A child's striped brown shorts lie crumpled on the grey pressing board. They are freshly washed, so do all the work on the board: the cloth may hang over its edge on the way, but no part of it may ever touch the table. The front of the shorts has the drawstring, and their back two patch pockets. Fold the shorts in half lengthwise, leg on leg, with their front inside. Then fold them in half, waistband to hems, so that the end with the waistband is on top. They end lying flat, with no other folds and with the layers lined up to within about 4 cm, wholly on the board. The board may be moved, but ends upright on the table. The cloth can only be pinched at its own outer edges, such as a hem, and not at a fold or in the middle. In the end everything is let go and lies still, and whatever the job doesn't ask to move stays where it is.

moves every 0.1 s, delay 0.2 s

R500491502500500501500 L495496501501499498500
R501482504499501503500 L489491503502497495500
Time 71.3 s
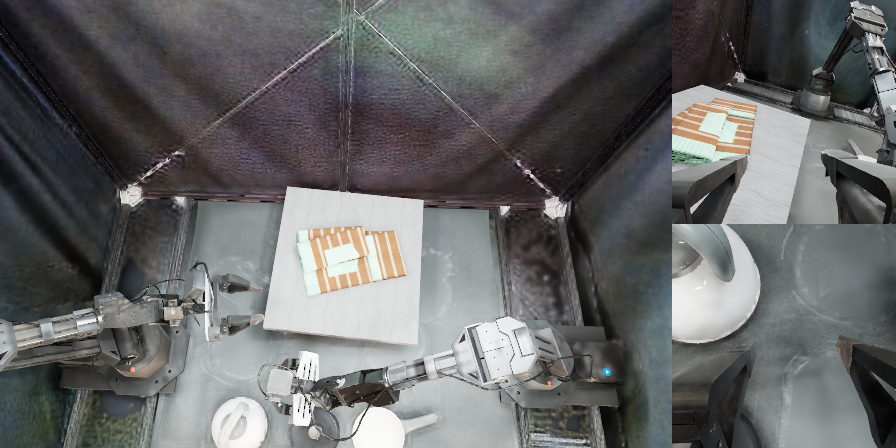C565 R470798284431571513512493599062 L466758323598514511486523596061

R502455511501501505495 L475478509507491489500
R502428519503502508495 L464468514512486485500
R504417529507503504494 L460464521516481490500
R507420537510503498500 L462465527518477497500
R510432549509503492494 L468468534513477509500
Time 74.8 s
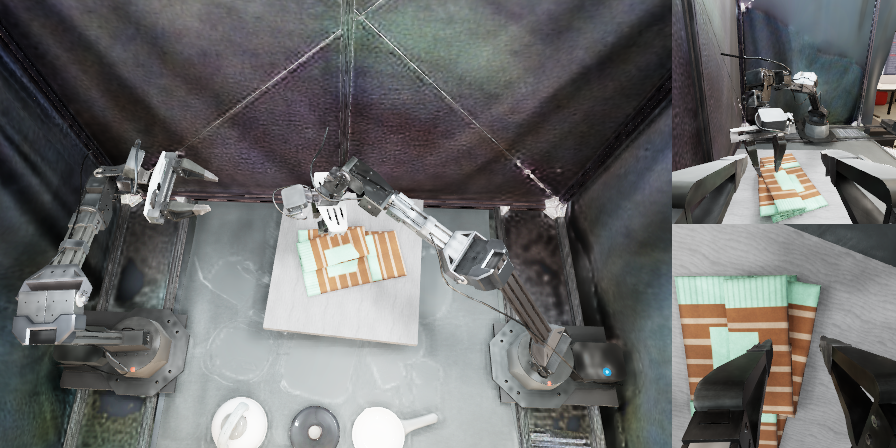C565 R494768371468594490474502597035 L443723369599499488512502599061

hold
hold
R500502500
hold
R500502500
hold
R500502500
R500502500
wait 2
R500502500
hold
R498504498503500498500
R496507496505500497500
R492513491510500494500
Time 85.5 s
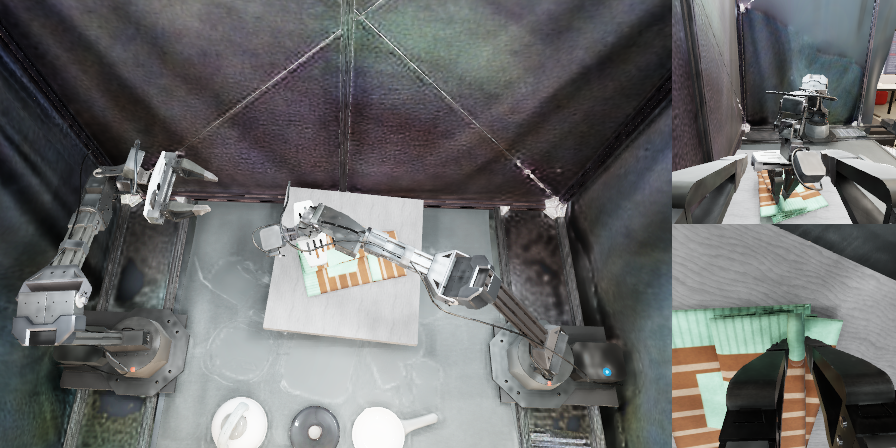C565 R486783365482597514473482595010 L443723369599499488512502599061

R535434503489501518491
R536432504489501520491
R534435500488500520491
R532435498488499521491
R530436496487498521491
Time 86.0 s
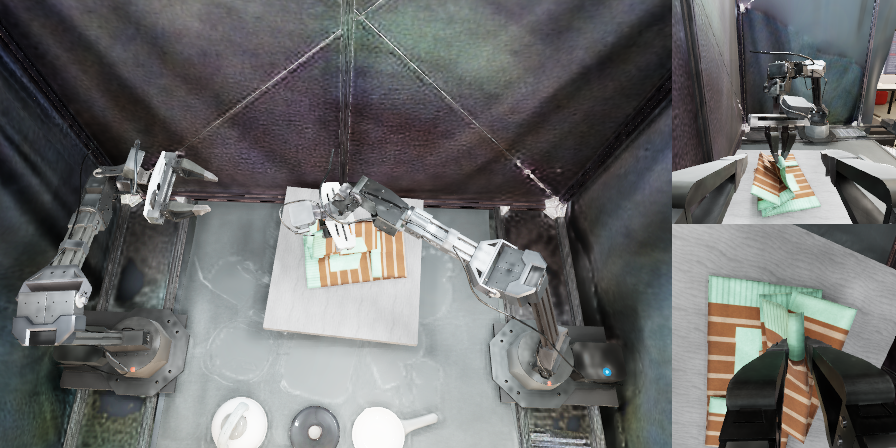C565 R498761364462593500475489596010 L443723369599499488512502599061

R529437497487499521491
R527437496487500521491
R525436495487502521491
R523436493489506522491
R522436492492509523491
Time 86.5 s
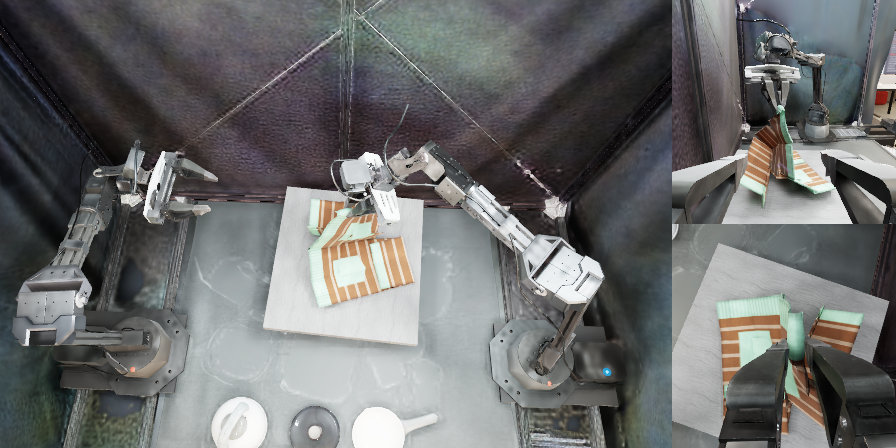C565 R511732363435575485475498597010 L443723369599499488512502599061

R520435491494511524491
R518435492495512524491
R515435493495512523491
R513437494495513520491
R510443495497512514491
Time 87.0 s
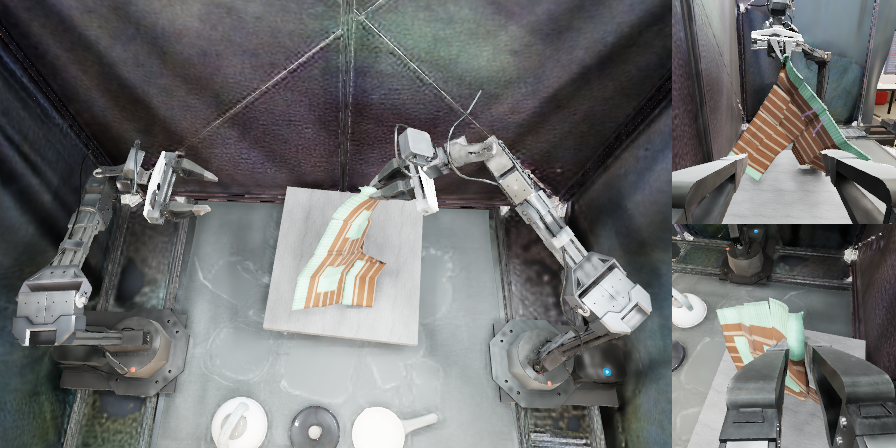C565 R520702359412546491489499599010 L443723369599499488512502599061

R507449496497511508491
R504455498499509503491
R501460497500507501491
R498470497500505500491
R495480500499504499491
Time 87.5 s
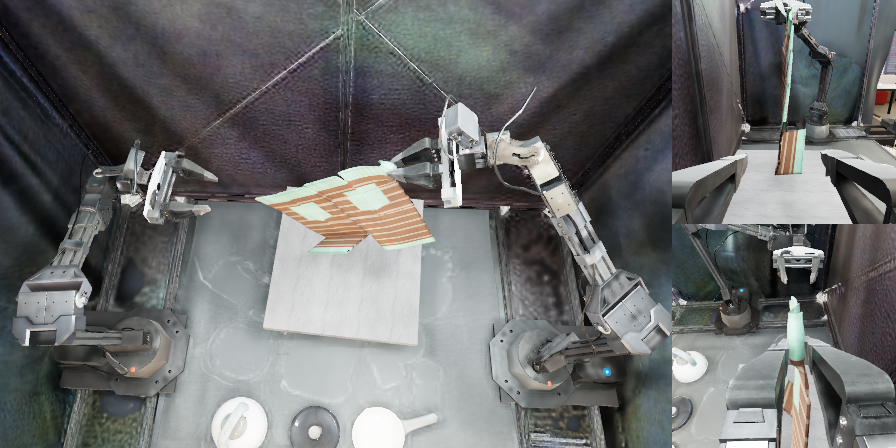C565 R526677356405531506506501600010 L443723369599499488512502599061

R493490504498503499491
R492497505
R492503505
R492506505
R492507505
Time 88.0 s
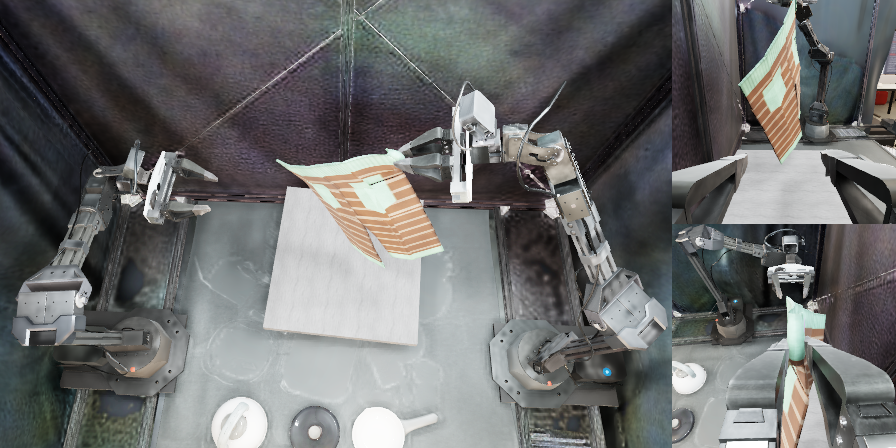C565 R527667354405530511512500599010 L443723369599499488512502599061

R492508505
R492509506
R492508506
R493506504
R497503502
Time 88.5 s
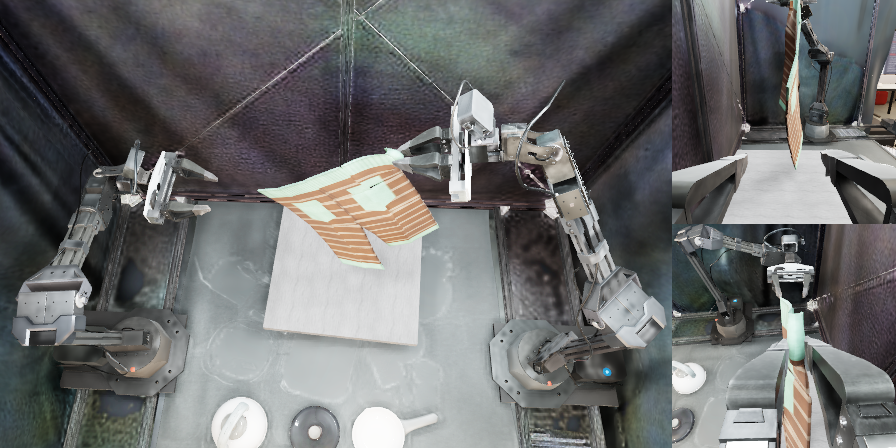C565 R526668355405531511512500599010 L443723369599499488512502599061

R498501501
hold
hold
hold
hold
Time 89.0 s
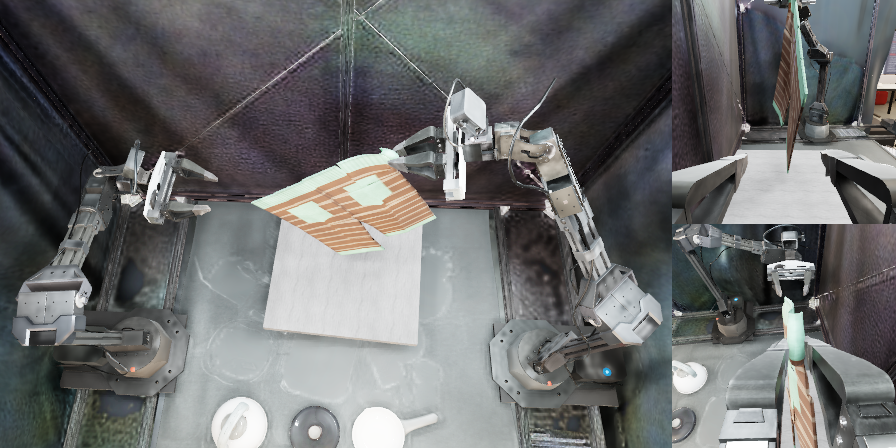C565 R525669355406532510511502599010 L443723369599499488512502599061

hold
hold
hold
hold
hold
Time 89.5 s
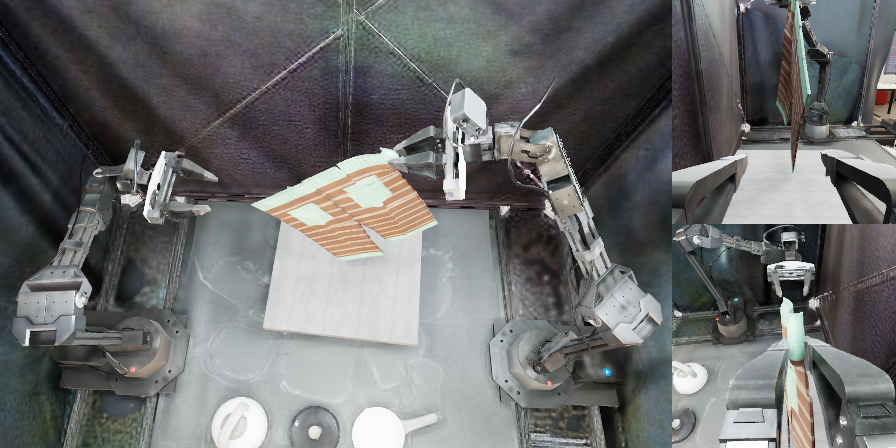C565 R525669355406531510511502599010 L443723369599499488512502599061

hold
hold
hold
hold
L506497497500499501500
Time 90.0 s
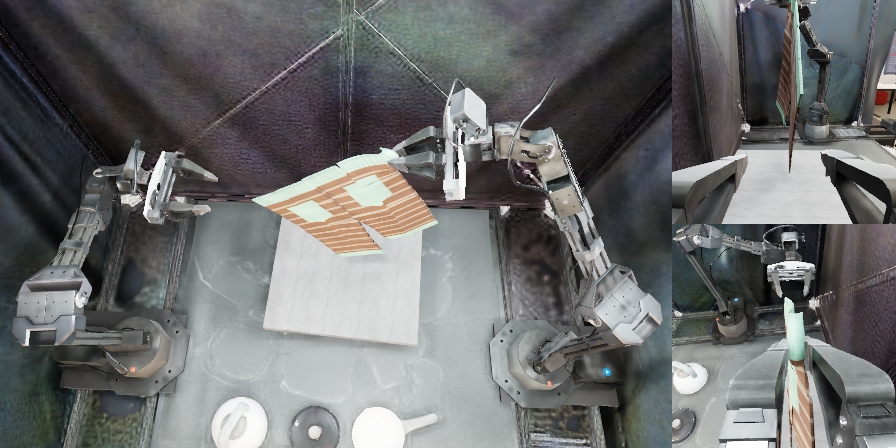C565 R525669355406531510511502599010 L443723369599499488512502599061

L511494493
L521488486500499500500
L529485481500498499500
L534485479
L535486480500498500500
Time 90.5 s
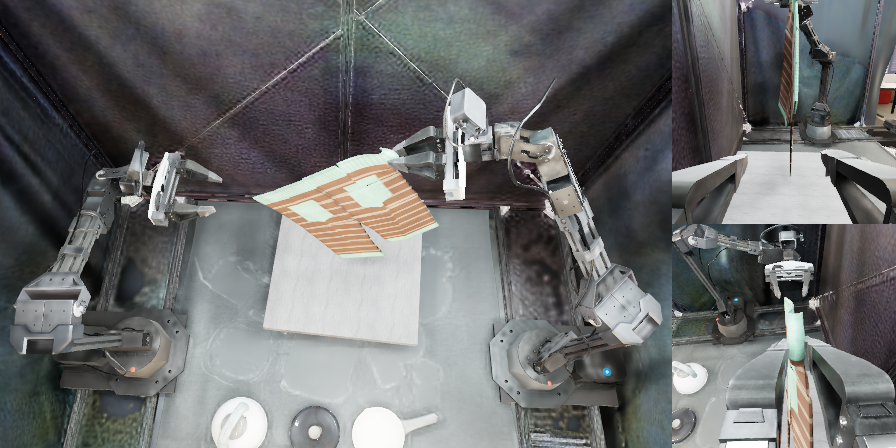C565 R525669355406531510511502599010 L447721367599500490510502599061

L523491487
L522494491
L522497495499498500500
L525497494
L517498495
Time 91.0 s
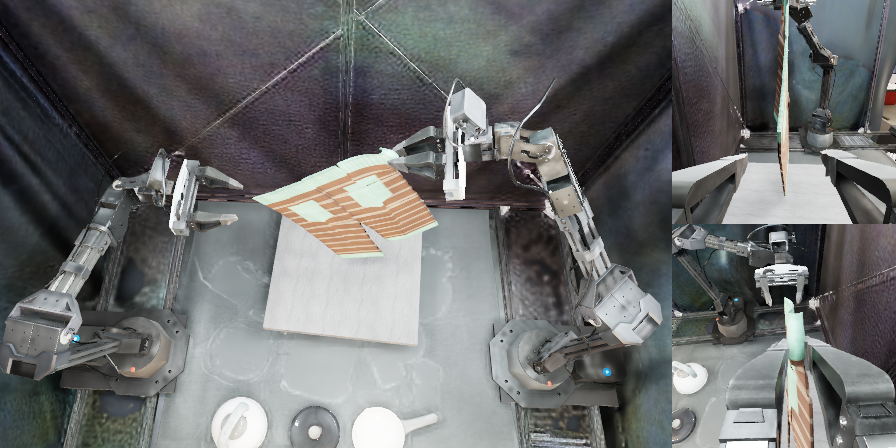C565 R525669355406531510511502599010 L459717361600501492507502600061

L514498498
L512498500500499499500
L514498499
L512499499
L511499500
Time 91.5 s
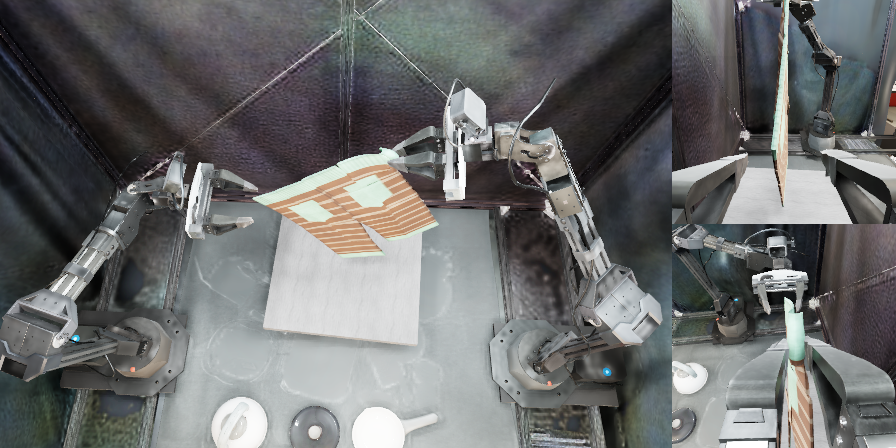C565 R525669355406531510511502599010 L466716359600501494506502600061

L509499501
L509498501500499500500
L510498501
L508497500
L505497500501500499460
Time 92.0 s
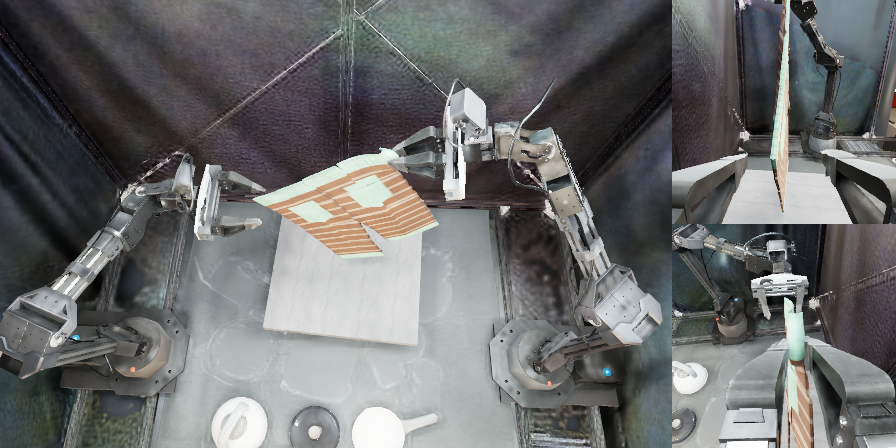C565 R525669355406531510511502599010 L469717359600501494506503600061

L503496501501500499460
L502497502501500500460
L502497501501501500471
L502498501501501500484
L502498500501500500491
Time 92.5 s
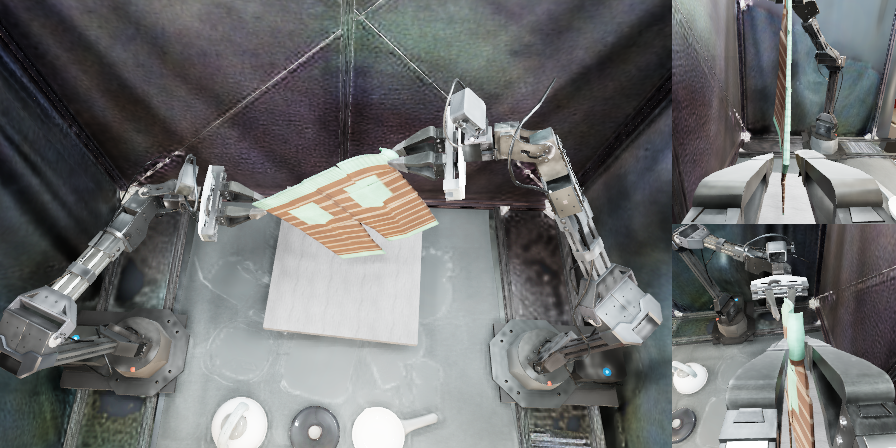C565 R525669355406531510511502599010 L471717359600501495505503600013

L501499500500500500491
L501499500500500500491
hold
hold
hold
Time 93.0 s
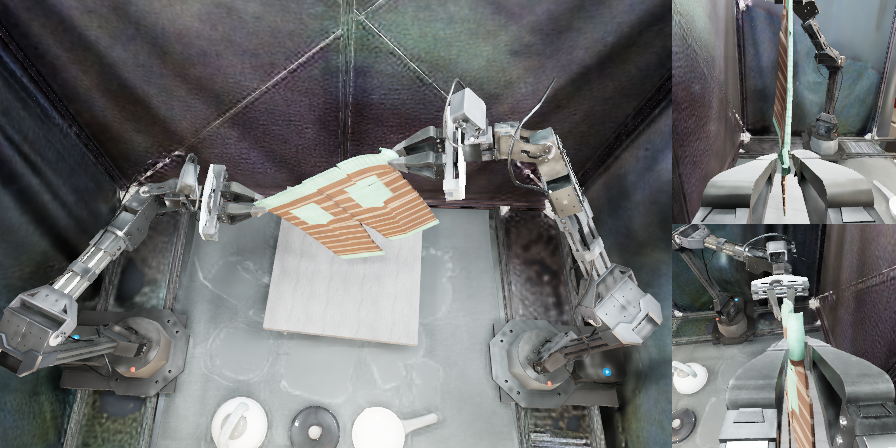C565 R525669355406531510511502599010 L471716359600501495505502600010

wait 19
R502501502501501499491 L500499501501500501491
R504502504 L500498503
R508505507503500499491 L500496506502499504491
R512506511504499498491 L500495510504498506491
R518512517505499497491 L501493515506497509491
R522516521506499496491 L501491519507496511491
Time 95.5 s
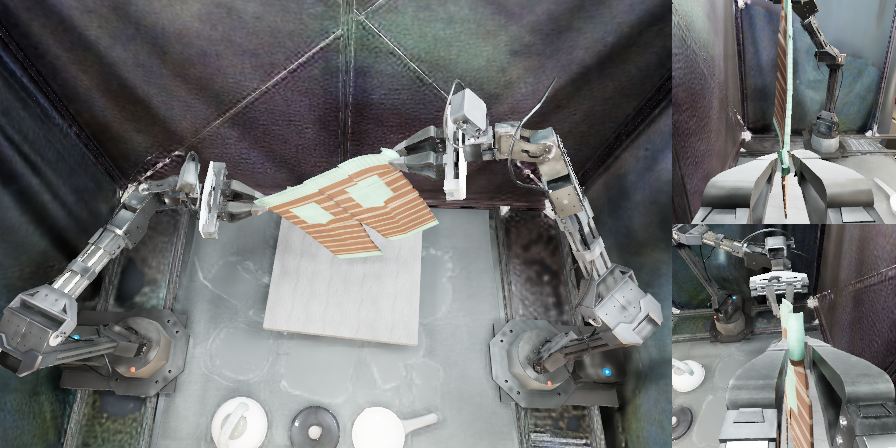C565 R525669356406532511511500599010 L472715359600502495505501600010

R526522526507498495491 L502489523509495514491
R529525528508498495491 L503487526510494516491
R532534534510498494491 L505485531512494518491
R534539536511497493491 L508484533514494520491
R531541535510497493491 L509485532514494520491
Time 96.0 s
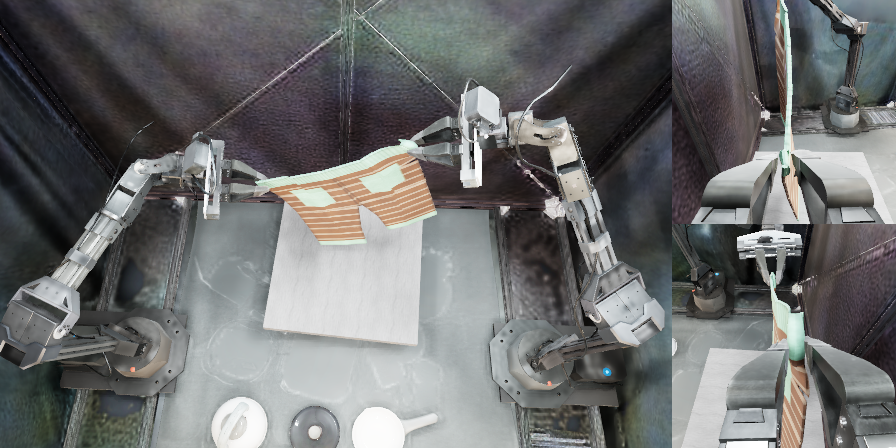C565 R534676365408536512508488599010 L472711367598520501500491600010

R528540533509498494491 L510487530513494518491
R522538529507498495491 L510489525511495515491
R518535527505498496491 L509491523510495514491
R514530522504499496491 L507494518508496511491
R513527521503500497491 L505494516507496509491
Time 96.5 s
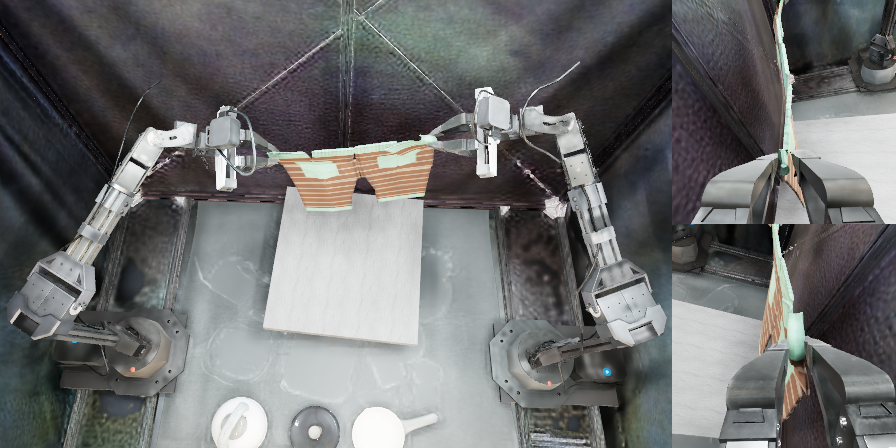C565 R546691379411542515501469595010 L477705380588545514498474596010

R511521516 L502496512505497506491
R509517513500501498491 L501496508504498504491
R507513508 L500499504502499502491
R506513506499502498491 L499500501
R506516502499502498491 L498505497501498501491
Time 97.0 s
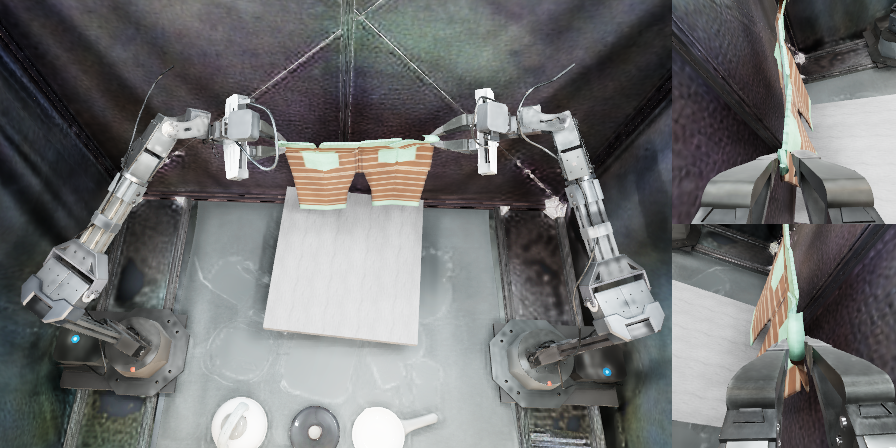C565 R549699384412544515497463593010 L480704385581554521499466594010

R506517499499503497491 L499510494501498502491
R506520492500503496491 L498515488501498503491
R504522487501502495491 L496516485502497503491
R503526481501502494491 L496520480502497504491
R503530477501503494491 L496523476502497505491
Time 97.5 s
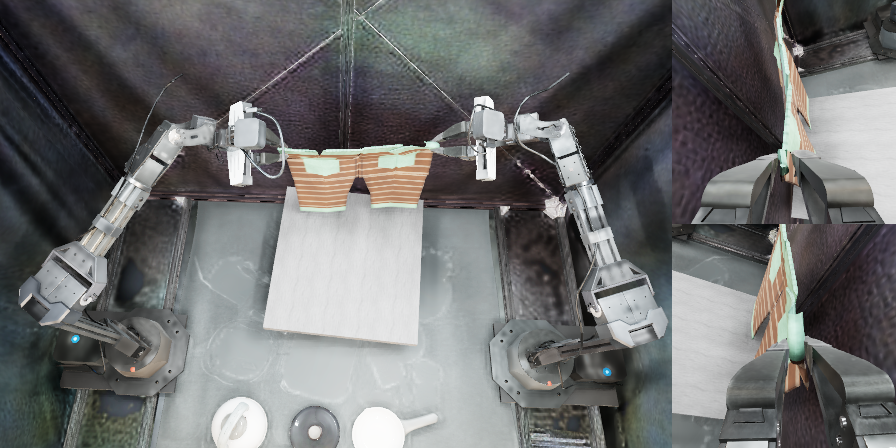C565 R550705384414547517498463593010 L480709384579557522499465594010

R504533471501503493491 L496528470502496507491
R504536467501503492491 L496530467502496507491
R504539461501504491491 L497533460503496508491
R504542457501505490491 L496536457503495509491
R505544450501505488491 L496537450504495511491
